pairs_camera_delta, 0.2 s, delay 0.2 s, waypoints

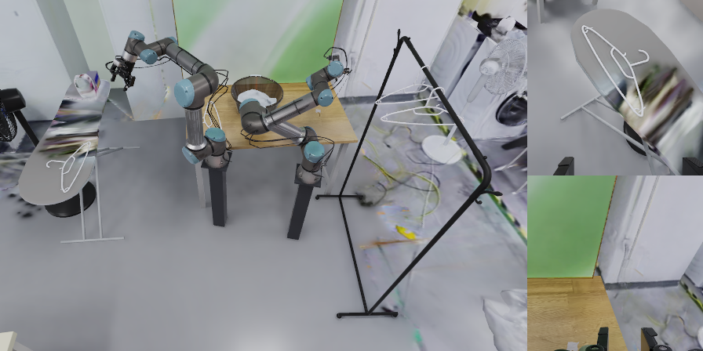R 424 -594 1910, 24 -23 94, 97 0 -25, 30. L -818 -505 1873, -51 73 45, -79 -60 8, 87. Camera 1539, 7 -65 -76

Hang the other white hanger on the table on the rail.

R: position x=-126 y=-9 z=+96 rotation rx=-4.9 ry=-38.8 rz=+12.9 grip=-1 | L: position x=+0 y=+0 z=+0 rotation rx=-0.1 ry=+0.0 rz=+0.0
